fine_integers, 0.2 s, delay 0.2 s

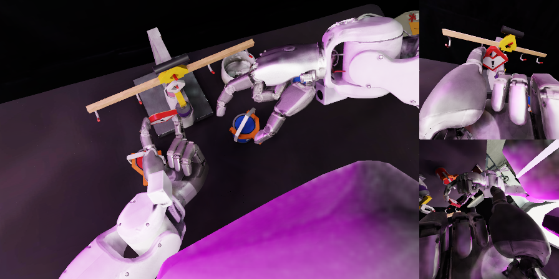R 374 -34 264, -42 62 -66, -83 -56 0, 65, tips -50 -61 196, -47 -141 201, -24 -81 96, -2 -80 90, 17 -88 80. L 457 99 190, 92 -3 39, 17 -87 -47, 48, tips -47 69 189, -47 134 195, -24 86 93, -4 87 86, 15 92 76. Camera 187 88 795, 31 -10 -94, -31 -95 0
37368,-3370,26377,-22597,12029,10189,6454,-5010,-6138,19621,-4697,-14128,20107,-2355,-8068,9602,-192,-8035,8951,1691,-8776,8029,45651,9930,18970,-14776,4268,-22506,4791,-4676,6906,18854,-4658,13384,19465,-2421,8645,9300,-440,8652,8613,1456,9189,7590

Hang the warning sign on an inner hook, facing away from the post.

37366,-3364,26409,-22587,12018,10192,6734,-4984,-6197,19623,-4668,-14053,20110,-2355,-8069,9601,-193,-8036,8950,1690,-8777,8028,48347,11948,18503,-18190,2577,-21176,3573,-4703,6837,18860,-4668,13409,19467,-2420,8644,9302,-440,8653,8613,1456,9190,7589
